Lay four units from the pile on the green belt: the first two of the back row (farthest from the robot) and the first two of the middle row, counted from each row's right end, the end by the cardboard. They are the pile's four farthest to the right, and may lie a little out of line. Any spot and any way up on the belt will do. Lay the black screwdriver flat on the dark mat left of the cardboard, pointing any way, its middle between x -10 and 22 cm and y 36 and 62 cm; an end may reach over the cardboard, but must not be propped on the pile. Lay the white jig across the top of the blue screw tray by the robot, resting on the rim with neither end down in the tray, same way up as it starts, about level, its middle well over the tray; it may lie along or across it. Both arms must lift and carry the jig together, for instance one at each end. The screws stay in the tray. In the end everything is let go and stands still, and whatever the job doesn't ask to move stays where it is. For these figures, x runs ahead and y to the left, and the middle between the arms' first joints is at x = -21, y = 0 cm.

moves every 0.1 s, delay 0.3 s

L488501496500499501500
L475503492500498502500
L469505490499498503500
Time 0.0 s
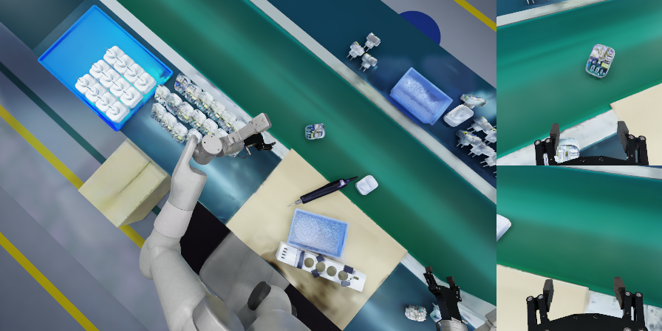C584 R662690177533559574590504457071e577682089 L522693297572561533545496411070e440663204

L469505490499498503500
L469505490500497502500
L469506490500497502500
L469509489499497503500
L470509490499497503500
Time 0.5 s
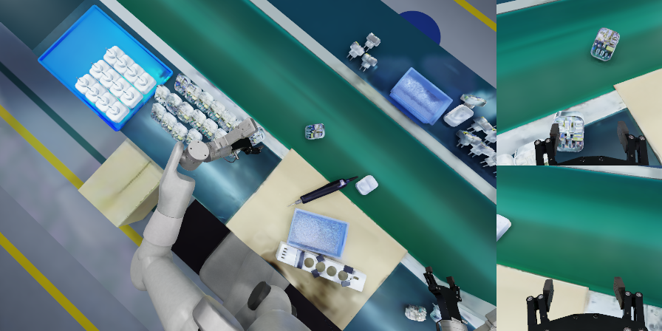C584 R662690177533559574590504457071e577682089 L509694294569563535548497412070e434661198

L471511490499498502500
L471512491500498502500
L481509494
L484509494499498502500
L483509495
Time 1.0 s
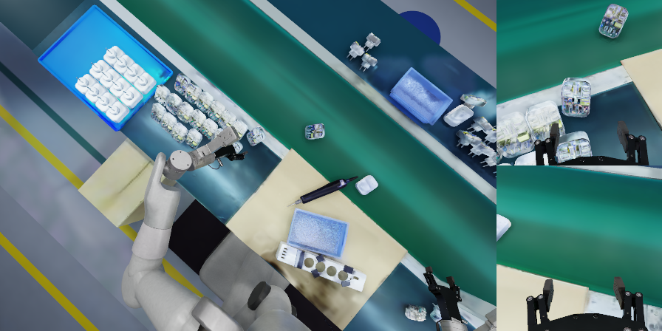C584 R662690177533559574590504457071e577682089 L494698289565566538552499414070e430659189

L483509494
L489506496
L491506497500499501500
L491506497
L491506497499499501500
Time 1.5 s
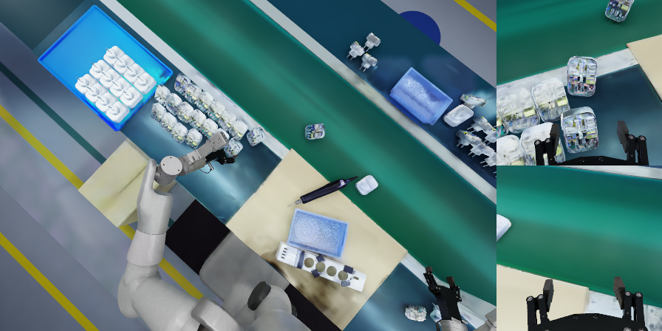C584 R662690177533559574590504457071e577682089 L486702286563568539553499415070e428658184

L492506498
L493505498
L493505498500499501500
L492505497
L494503498
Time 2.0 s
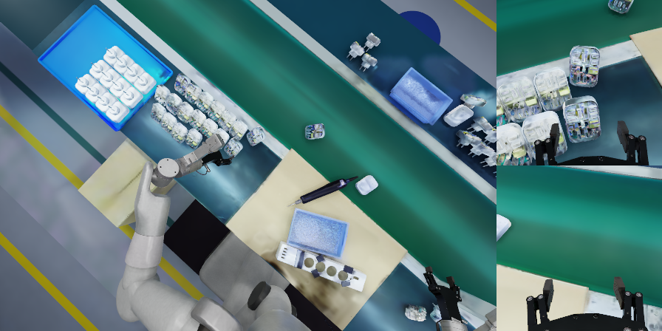C584 R662690177533559574590504457071e577682089 L483704285561569539554500416070e427658182

L497502499
hold
hold
hold
L509506505506502505500
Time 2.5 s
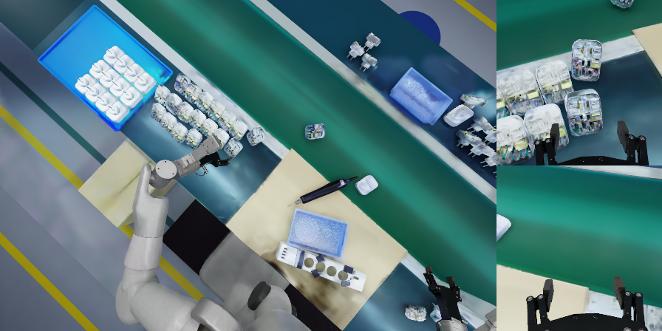C584 R662690177533559574590504457071e577682089 L480706285560569540555500416070e427658181

L519510511511504509500
L525511511511505508500
L522511511509504506500
L515507506505503503500
L511507506
L507509508
L508509507
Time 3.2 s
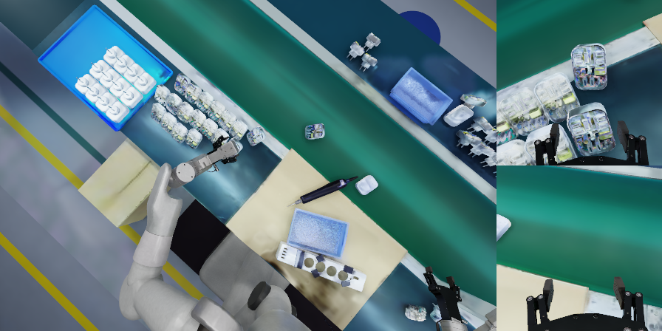C584 R662690177533559574590504457071e577682089 L488711289554569547549520415070e429660183

L506506505
L503505504
L501506504
L500507503
L501506503
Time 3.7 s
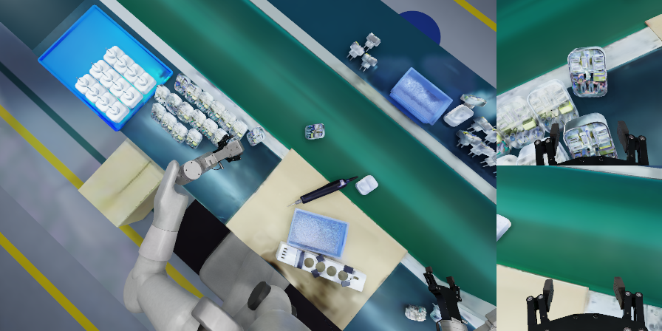C584 R662690177533559574590504457071e577682089 L491715292554569547548520415070e431662185

L501504502
L501502501
L500502501
L500501501500500501460
L500501501500500500460
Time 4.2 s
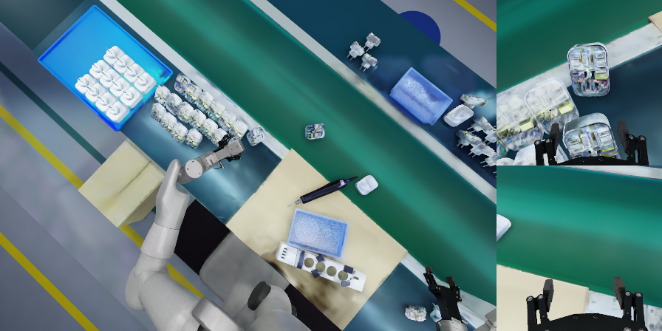C584 R662690177533559574590504457071e577682089 L491718293554569547548521415070e432663186

L501500501501500500460
L501500501501500500460
L501500501500500500460
hold
hold
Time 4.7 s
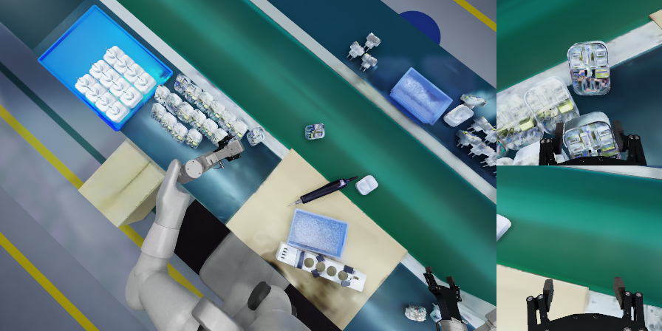C584 R662690177533559574590504457071e577682089 L491719293554569548548521415060e432663186

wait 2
L505488495
L509476490
L520477491501499500490
L528485493
L534487493500499499490
L534486494501498499490
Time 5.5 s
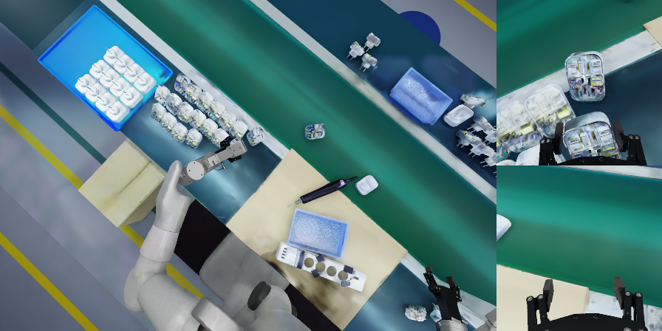C584 R662690177533559574590504457071e577682089 L494714291553570548549521415060e432662185

L534486494
L534487493
L534488498501499500490
L535489502500498500490
L535491510501498499490
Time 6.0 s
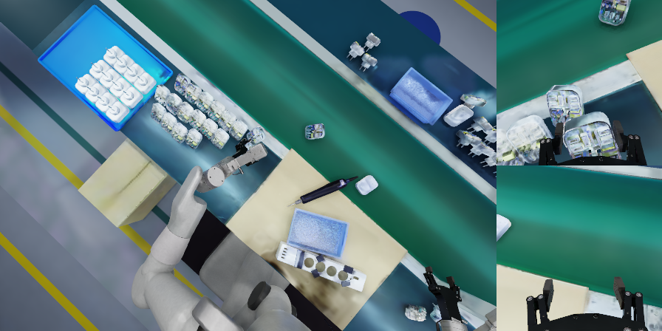C584 R662690177533559574590504457071e577682089 L510708287552570549551521417060e436666187

L533494516501497499490
L528500521500497499490
L526502526501497499490
L523504529501497500490
L523504528500497499490
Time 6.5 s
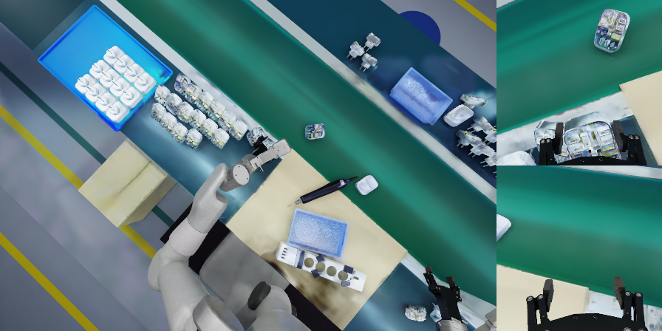C584 R662690177533559574590504457071e577682089 L526705291550570551555521419060e446671195

L522503529500497499490
L522504528501497500490
L521506528501496500490
L521507524500497499490
L514504516
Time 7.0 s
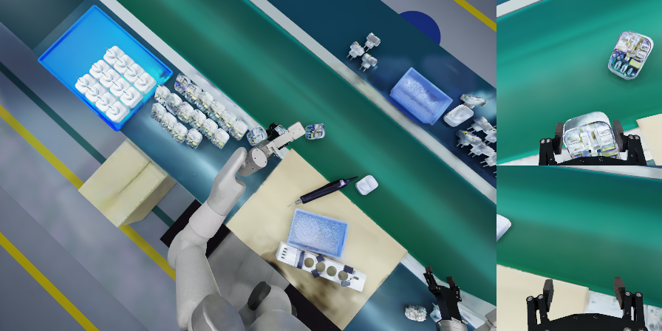C584 R662690177533559574590504457071e577682089 L537708304547570554559521422060e459673206

L509507511
L507511510
L508511509500499500490
L507508508
L506505505
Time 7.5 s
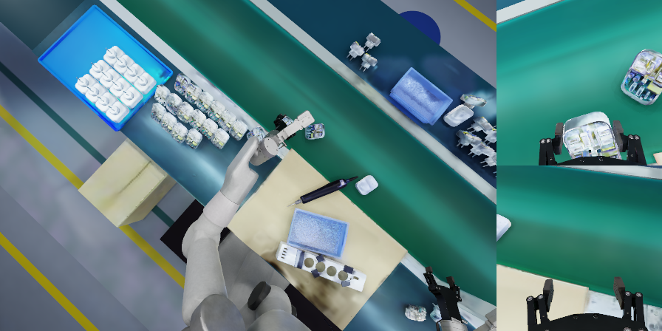C584 R662690177533559574590504457071e577682089 L544713313545570556562521424060e469673212

L502505503
L501505502
L501507502
L502507501
L502506501
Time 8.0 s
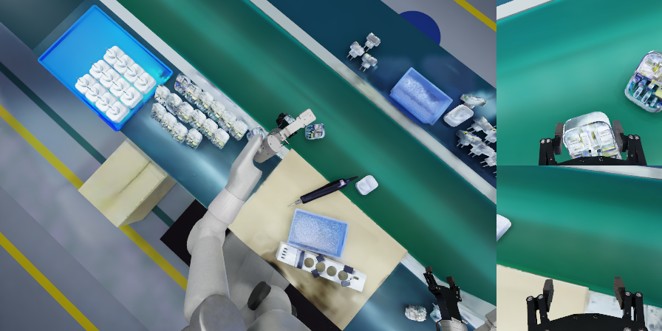C584 R662690177533559574590504457071e577682089 L546717316545570556562521425060e472673214

L501503501501500500514
L501500501501500500509
L501500500500500500507
hold
hold
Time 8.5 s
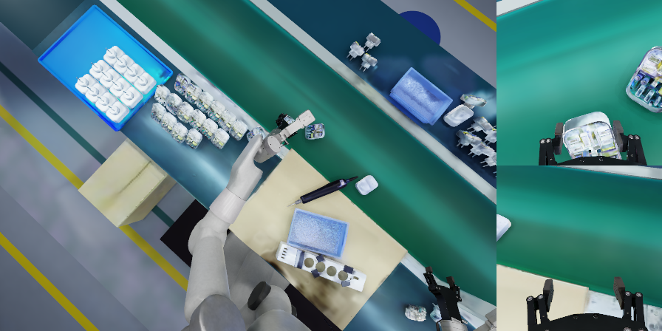C584 R662690177533559574590504457071e577682089 L547720317545569556562521425063e473674213

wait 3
L489488490
L479476479
L471481481500504499500
L468492485499509499500
L463497489499510500500
L463497490499510500500
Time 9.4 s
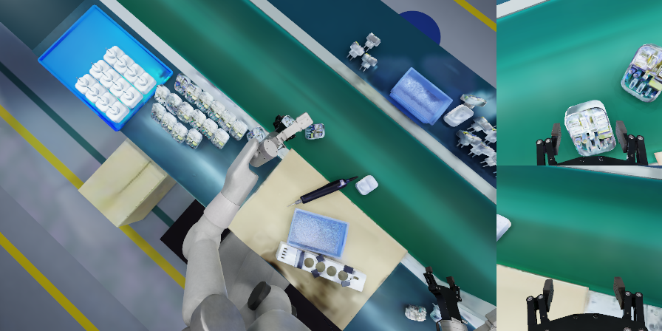C584 R662690177533559574590504457071e577682089 L542714311546569556561521424067e467674211

L463496490499509500500
L463494491499508500500
L467494491499509500500
L472494493500509500500
L477495495499507500500
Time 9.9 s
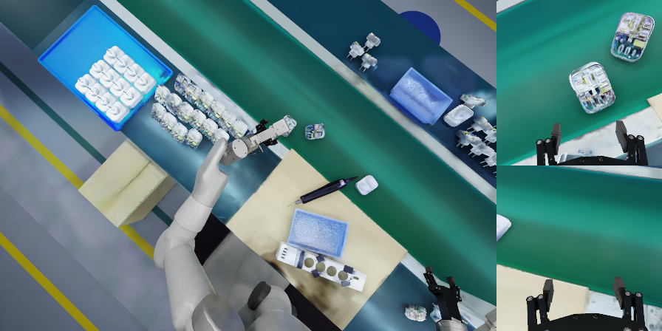C584 R662690177533559574590504457071e577682089 L526711305556569545547517414067e449667208

L486498497499503500500
L489497498500503500500
L490497496500504499500
L488496498500503500500
L490497498
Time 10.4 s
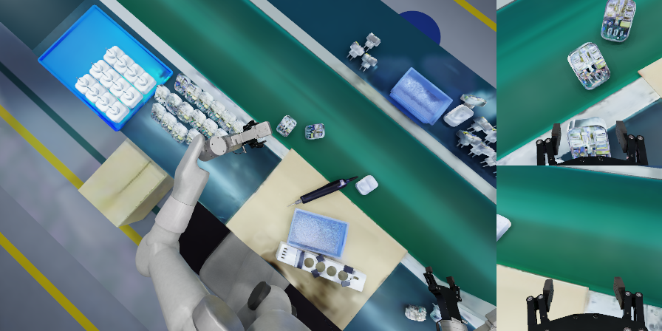C584 R662690177533559574590504457071e577682089 L515709302562569537537516408067e439661207

L492497499500502500500
L493497498499503500500
L492497498499503500500
L493497498
L495499499
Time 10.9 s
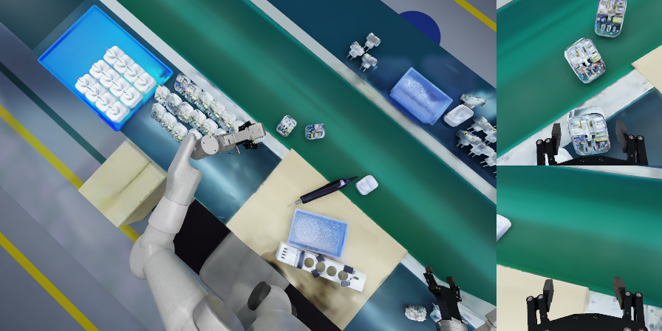C584 R662690177533559574590504457071e577682089 L511707301564569533532515406067e437659206

L498499500
hold
hold
L509506504500501499500
L515513507
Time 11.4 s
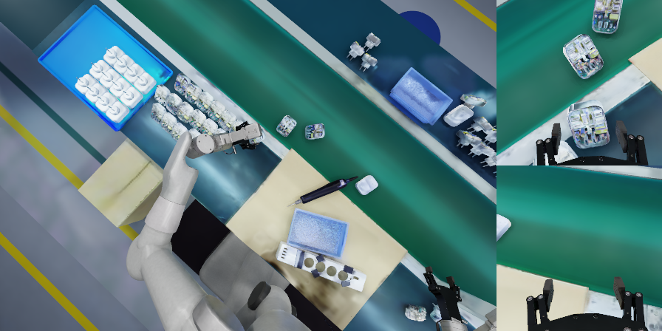C584 R662690177533559574590504457071e577682089 L509707300565570532530515406067e436658207

L514512506
L512510505501501500500
L510510505
L509509504
L507507503
L504507502
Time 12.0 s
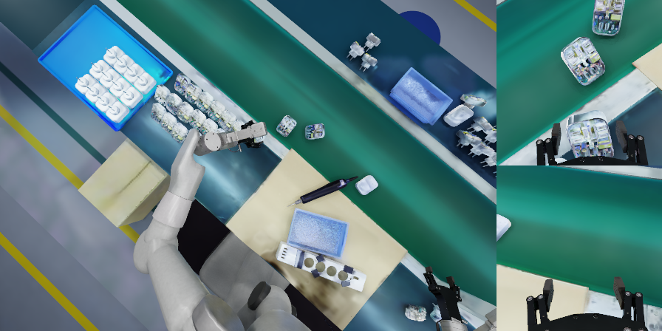C584 R662690177533559574590504457071e577682089 L514712303565569531529515405067e440660210

L501507502
L500507502
L501507502
L501505501
L501503500
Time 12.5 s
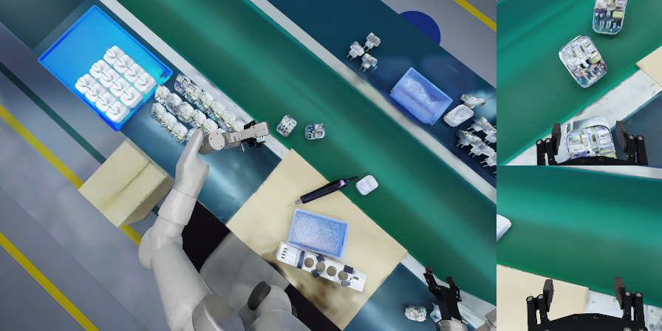C584 R662690177533559574590504457071e577682089 L516716304565569531529515405067e442661211

L501502500
L501502500500500500460
L500501500500500500460
L500501500500500500460
L500501500500500500460
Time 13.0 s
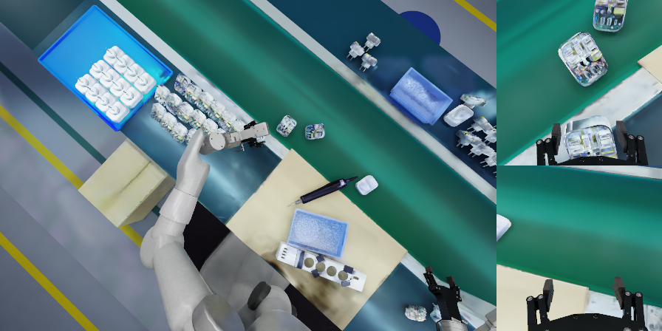C584 R662690177533559574590504457071e577682089 L516718304565569531529515405062e443662211

L500501500500500500460
hold
L506490503500499500490
L511479506500498500490
L516477516501495500490
L516483525501491500490
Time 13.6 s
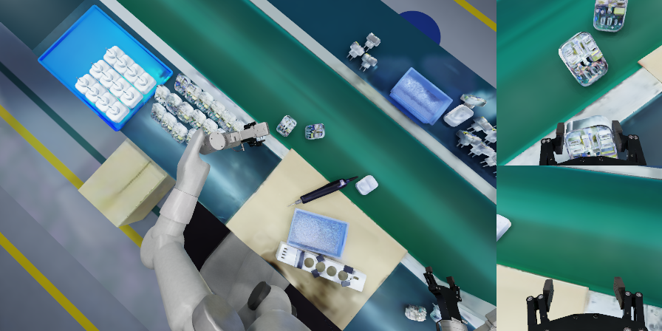C584 R662690177533559574590504457071e577682089 L516718304565569531529515405058e444662212

L517490528501488499490
L515495529500487499490
L514498529500487499490
L513498530501486499490
L513501529500485499490
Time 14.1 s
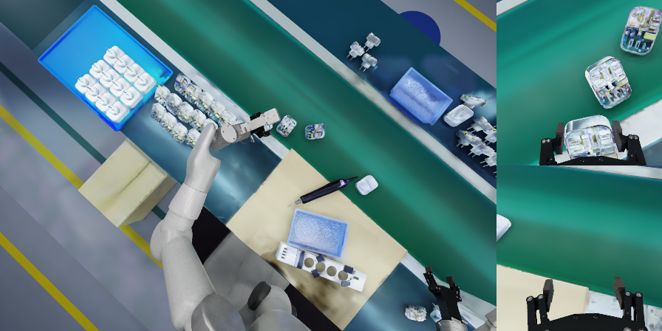C584 R662690177533559574590504457071e577682089 L523712315559570541543515411058e450663216

L512502526500486499490
L509500517500491499490
L507503512500496499490
L505506512500497500490
L506506510
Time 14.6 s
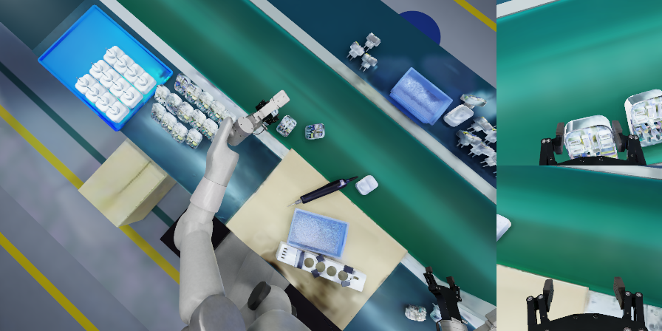C584 R662690177533559574590504457071e577682089 L528713328548569554564515425058e464667220

L506503509501498500490
L503502508
L503503504
L501505502
L501506501
